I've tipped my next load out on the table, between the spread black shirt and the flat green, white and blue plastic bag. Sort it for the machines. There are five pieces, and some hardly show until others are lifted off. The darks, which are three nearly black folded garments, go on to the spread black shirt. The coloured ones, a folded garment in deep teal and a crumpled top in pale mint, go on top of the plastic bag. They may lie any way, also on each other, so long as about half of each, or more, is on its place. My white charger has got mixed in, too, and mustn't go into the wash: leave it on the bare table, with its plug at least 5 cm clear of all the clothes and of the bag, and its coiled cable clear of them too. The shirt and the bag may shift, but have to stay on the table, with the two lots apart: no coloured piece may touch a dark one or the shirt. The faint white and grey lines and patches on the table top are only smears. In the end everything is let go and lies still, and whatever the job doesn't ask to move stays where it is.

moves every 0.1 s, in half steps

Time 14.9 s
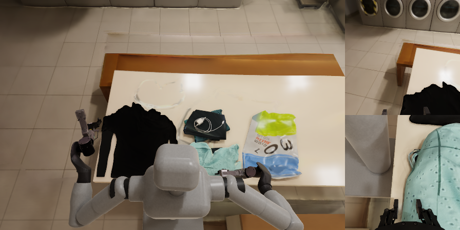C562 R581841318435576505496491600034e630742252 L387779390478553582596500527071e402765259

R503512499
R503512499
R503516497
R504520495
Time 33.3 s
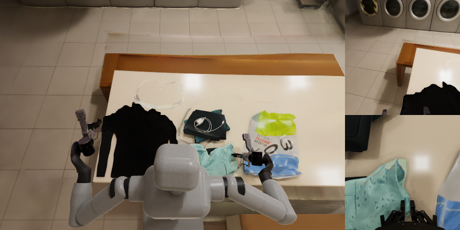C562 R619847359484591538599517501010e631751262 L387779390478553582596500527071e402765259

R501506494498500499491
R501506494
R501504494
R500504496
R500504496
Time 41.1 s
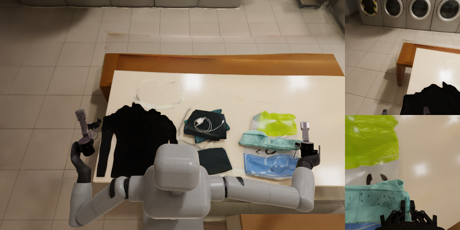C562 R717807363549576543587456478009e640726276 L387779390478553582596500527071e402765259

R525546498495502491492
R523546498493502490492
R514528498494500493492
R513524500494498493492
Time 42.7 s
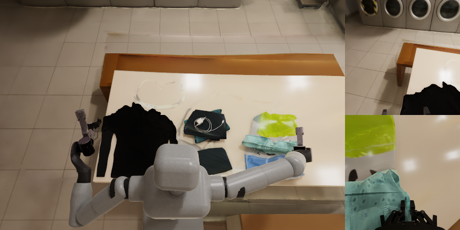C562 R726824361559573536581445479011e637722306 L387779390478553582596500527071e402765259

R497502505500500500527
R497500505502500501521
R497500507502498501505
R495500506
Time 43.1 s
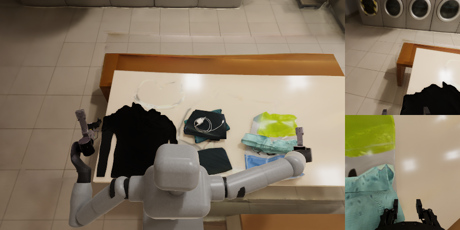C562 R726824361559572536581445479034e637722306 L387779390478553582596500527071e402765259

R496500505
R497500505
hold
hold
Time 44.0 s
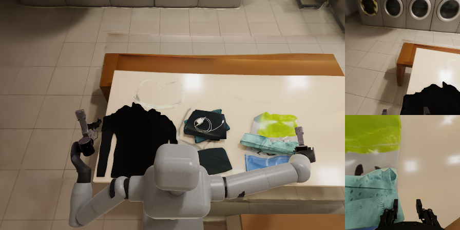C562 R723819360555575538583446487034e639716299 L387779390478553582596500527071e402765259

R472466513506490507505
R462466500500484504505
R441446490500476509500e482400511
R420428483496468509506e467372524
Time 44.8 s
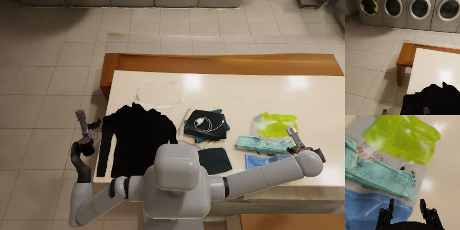C562 R694798355526583550587458525050e630685296 L387779390478553582596500527071e402765259

R432450480495474506505e487458419
R441458488498480508506
R450460499501484507500
R452472495500484504505
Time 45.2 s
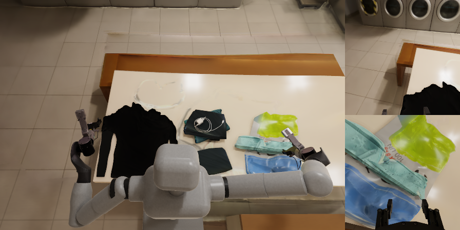C562 R682791351514586548583463541057e628681280 L387779390478553582596500527071e402765259

R446478497502482505500
R444486496501482507500
R444488496501482507500
R446498493501482507500
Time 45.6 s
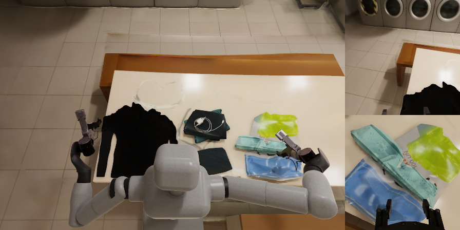C562 R670789349504588548578468553059e629685266 L387779390478553582596500527071e402765259

R445504494501482507500
R446512493498482508500
R446516493498484508500
R448520489497484505500
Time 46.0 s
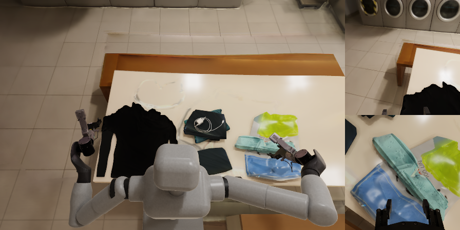C562 R659792347493588547572472563059e629687262 L387779390478553582596500527071e402765259

R447522486497482505500
R448522489497482505500
R449524487495484506500
R445524486495484506500e503514493
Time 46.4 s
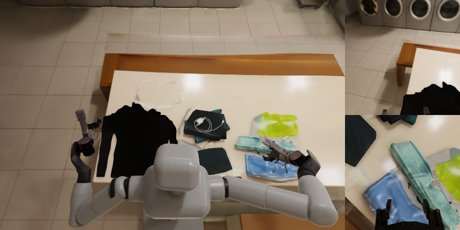C562 R649796344484589543564476573059e629688261 L387779390478553582596500527071e402765259

R445524486496482505500e504516491
R445522490499482506500
R445522490498482508500
R447524486497484507500
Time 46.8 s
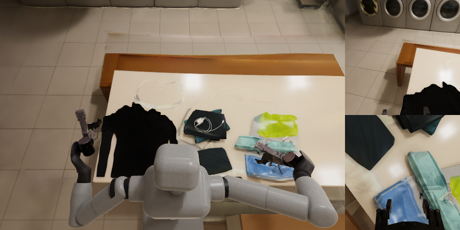C562 R638800342476589539555480581059e630690261 L387779390478553582596500527071e402765259

R447524486495484506500
R447524486495482506500
R444524487497482505500
R445524486497482505500
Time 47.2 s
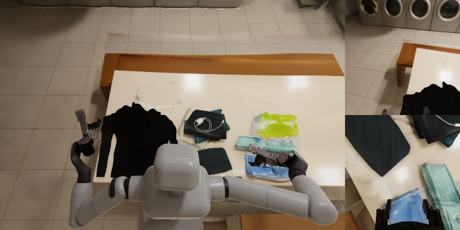C562 R628805339468589533545484588059e631692263 L387779390478553582596500527071e402765259

R445524486495482506500
R447524486495482506500
R444522487497482507500
R444522487497482507500
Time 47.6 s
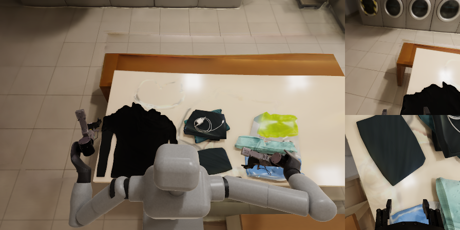C562 R617809337461588526534488593059e633694265 L387779390478553582596500527071e402765259

R445524486495482506500
R445524486495484506500
R444522487497484505500
R446522488497482505500
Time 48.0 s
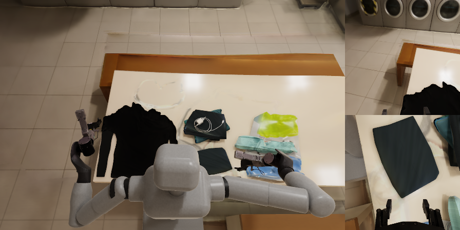C562 R607814334455587518522492597059e635697268 L387779390478553582596500527071e402765259

R445522486497482507500
R445522486497482507500
R444522487495482506500
R444522487495482506500
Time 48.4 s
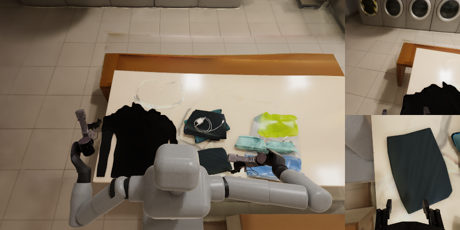C562 R596818331449586509510495599059e637702273 L387779390478553582596500527071e402765259

R445520490497482505500
R446520488497482505500
R446520488497482507500
R466512493498490504500
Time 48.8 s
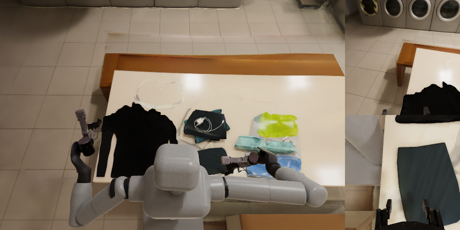C562 R586822328446584501498498600059e639708277 L387779390478553582596500527071e402765259

R471512495498492504500
R468512494498490504500
R468512494498490504500
R480508495499494502500
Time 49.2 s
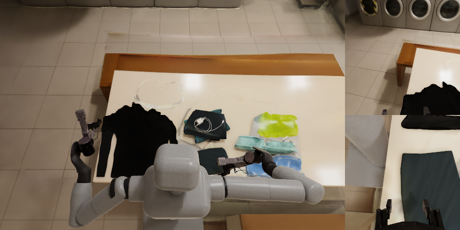C562 R581825327444583497492499600059e640712279 L387779390478553582596500527071e402765259

R482506496499494502500
R482506496499494502500
R483506499499494502500
R486506498
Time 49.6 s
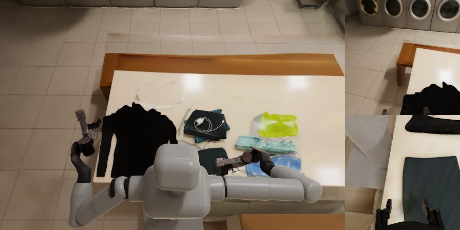C562 R578826326444583494488499599059e640714281 L387779390478553582596500527071e402765259

R486506498499496502500
R486504498
R487504499499496502500
R492504498
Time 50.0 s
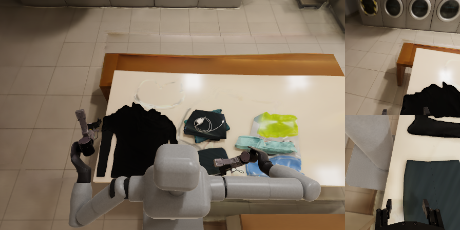C562 R576827326443582492486500599059e640716282 L387779390478553582596500527071e402765259

R496502500
hold
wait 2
R487520499
R478540496
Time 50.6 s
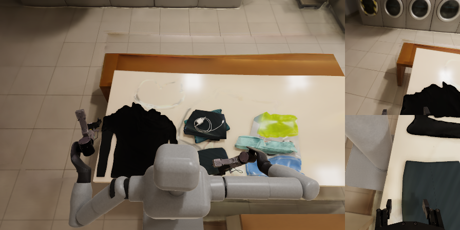C562 R574829326443582492485499599059e641718284 L387779390478553582596500527071e402765259

R473550487
R477548487
R485532491
R492528494
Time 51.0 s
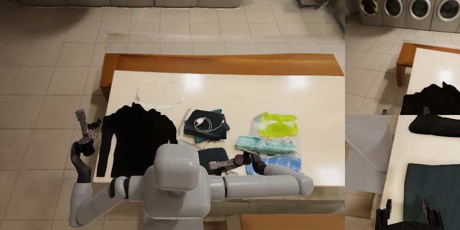C562 R570837325443582492485499599059e640724287 L387779390478553582596500527071e402765259

R497528497
R498526495
R500518496
R500516496
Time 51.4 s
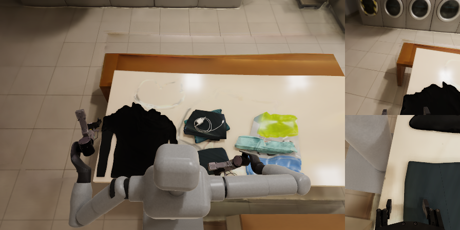C562 R570842325443582492485500599059e640727289 L387779390478553582596500527071e402765259

R500514496
R499514497
R499514497
R499514497
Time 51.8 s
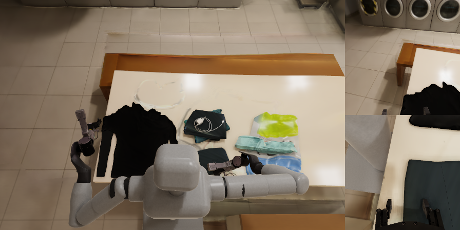C562 R570844325443582492485499599059e640729290 L387779390478553582596500527071e402765259

R500512496
R502508496
R502508496500500500460
R503506495500500500460
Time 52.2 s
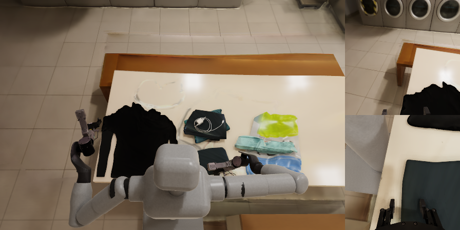C562 R569845326442581493486498599038e640730290 L387779390478553582596500527071e402765259

R503506488496500498460
R505506489496500498472
R503504493498500499485
R502502496500500500491
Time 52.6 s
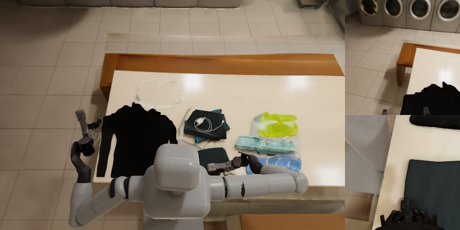C562 R570845325443581492485499599010e640730290 L387779390478553582596500527071e402765259

R502502496500500500491
R501502498498500499492
hold
hold
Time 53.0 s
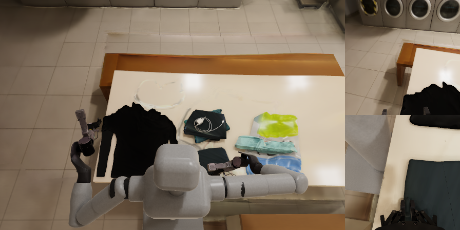C562 R570845325443581492486499599010e640730290 L387779390478553582596500527071e402765259

hold
hold
R496472505500500500492
R490444511502498501492
R483410527508498502492
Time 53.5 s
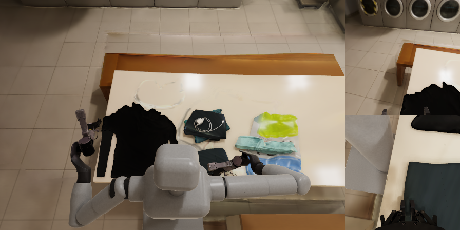C562 R569839324443582491485500599010e640726288 L387779390478553582596500527071e402765259

R476392537508498502492
R473384540508498502492
R470386546510498502492
R461394555512498503492
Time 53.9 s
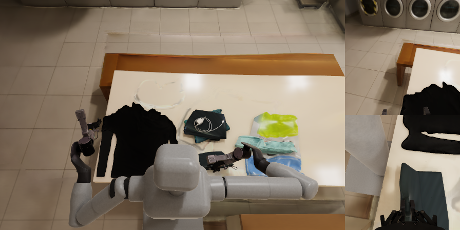C562 R564818331443582493485498599010e641718284 L387779390478553582596500527071e402765259

R455400563512496503492
R453418564510496502492
R451434563510496502492
R454450556507496503492
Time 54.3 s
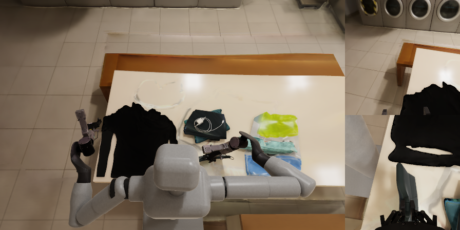C562 R556804342443582495483494598009e641721287 L387779390478553582596500527071e402765259

R459460551507498503492
R462468549508498502492
R460468548506498501492
R461468550505498503492
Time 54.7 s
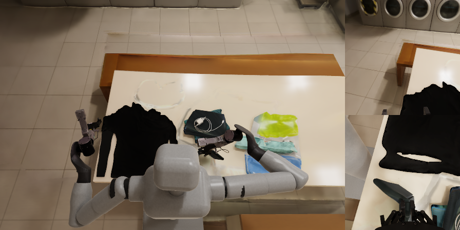C562 R549799350443582496483492598009e639728295 L387779390478553582596500527071e402765259

R461468550507498503492
R462468549507498503492
R462468549505498503492e482540544
R462468549506498501492e479540545
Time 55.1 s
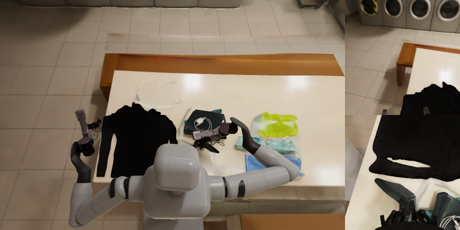C562 R542794359443582498482490598009e636734304 L387779390478553582596500527071e402765259

R459470545505498503492
R461470546505498503492
R461466550507500503492
R462466549507498503492
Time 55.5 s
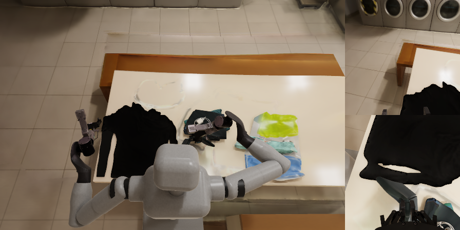C562 R535790367442581499481488598009e631740313 L387779390478553582596500527071e402765259

R463466547505498503492
R461468546
R458472542505498503492
R454476538505498503492e471490548
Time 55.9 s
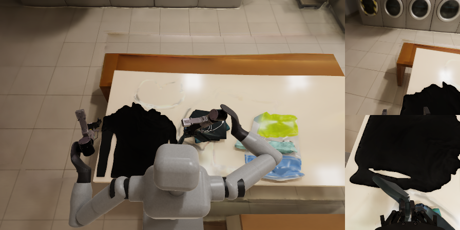C562 R528786375441581500481487597009e626742322 L387779390478553582596500527071e402765259

R450478536e469486547
R449480534510498502492
R444484529515496505492
R441492517515496505492
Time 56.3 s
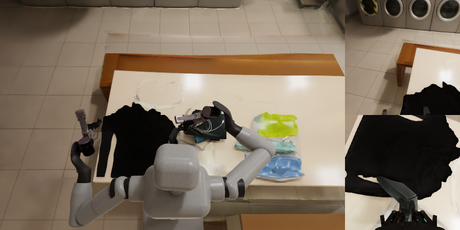C562 R518785381440580504480480596009e620742330 L387779390478553582596500527071e402765259

R439494512516498503492
R440498505515496505492
R439502498515496505492
R440504496514496504492
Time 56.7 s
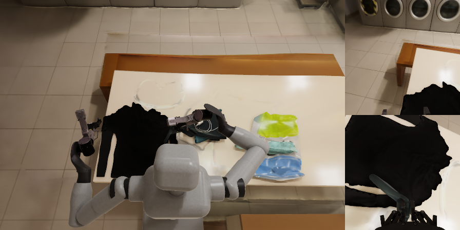C562 R507786383439578512480470593009e615745334 L387779390478553582596500527071e402765259

R437504493513496506492
R437504497514496504492
R441504495514496504492
R440502496513496506492
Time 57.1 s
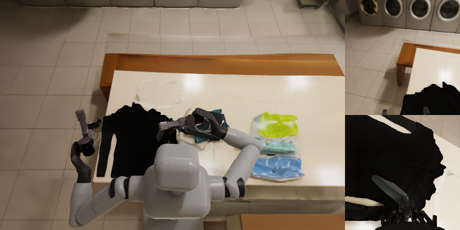C562 R495788383437575518479461590009e608748337 L387779390478553582596500527071e402765259

R440504496514496504492
R437504497514496504492
R440504496513496506492e460528510
R442506497513498506492e460530506
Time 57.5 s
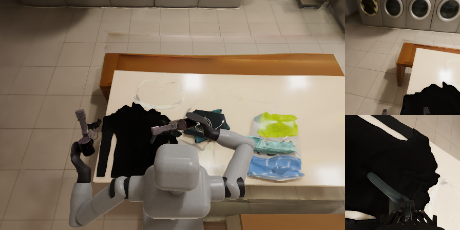C562 R484791382435572524478452585009e601753340 L387779390478553582596500527071e402765259

R439504498513498506492
R441506495517496506492
R442510491517496506492
R452520480504498502492
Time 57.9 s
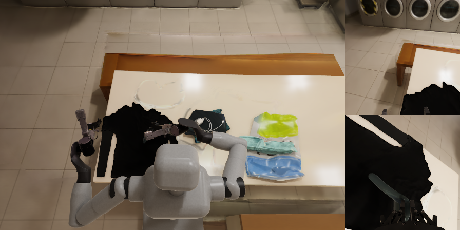C562 R473794381433568529478444580009e594757341 L387779390478553582596500527071e402765259

R460524473492498498492
R480526467484498497492
R497528459479500497492
R509524458479500497492
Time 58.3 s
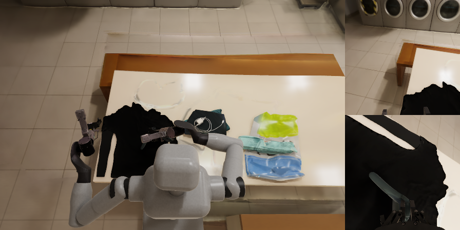C562 R471801373435573520476455586009e590760341 L387779390478553582596500527071e402765259

R508520453479500497492
R510516454480500495492
R511514452480500495492
R511510452479500497492e502518486
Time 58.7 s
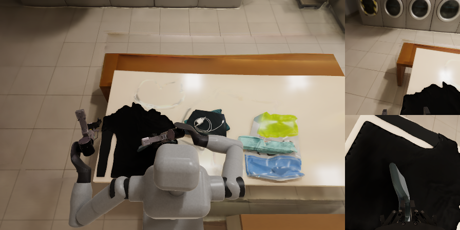C562 R473806363439579508474470592009e591762339 L387779390478553582596500527071e402765259

R512510450479500497492e503518484
R511512452479500497492
R510512450479500497492
R510516454480500495492
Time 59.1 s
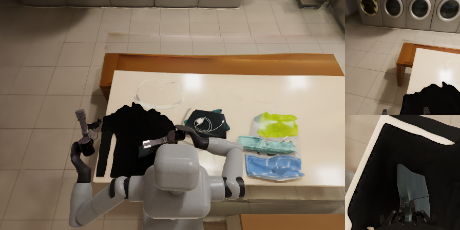C562 R476810352442581496474486595009e591765336 L387779390478553582596500527071e402765259

R510518454479500497492
R509524458481500498492
R510530460484500497492
R511536463490500498492
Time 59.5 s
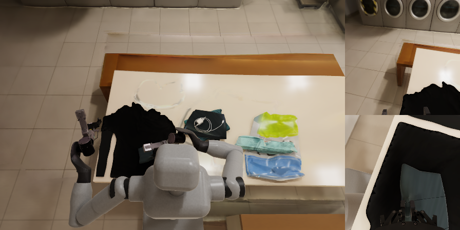C562 R478816343444582485473499596009e592768333 L387779390478553582596500527071e402765259

R510538465
R508542468
R505542469
R506544472
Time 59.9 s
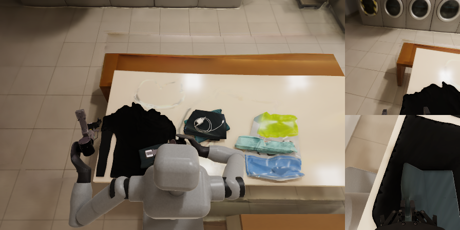C562 R480826337445582485473500596009e594771329 L387779390478553582596500527071e402765259

R505544474
R504526486
R502524490
R502526492
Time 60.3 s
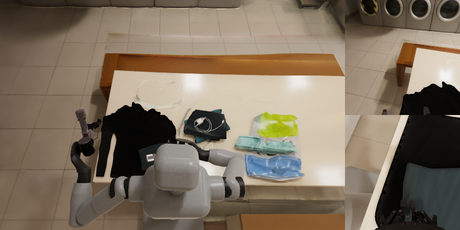C562 R481833333444582484473500596009e595774325 L387779390478553582596500527071e402765259

R503528488
R501516494
R500512496
R502512496
